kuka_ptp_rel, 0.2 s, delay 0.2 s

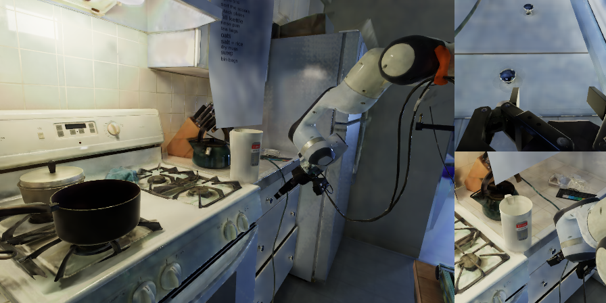R joints -22 38 -6 -108 93 160 -112, 621 -331 122, 62 1 -79, -1 100 1, 87. Camera 275 661 514, 52 -83 -21, -84 -55 7

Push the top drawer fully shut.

END
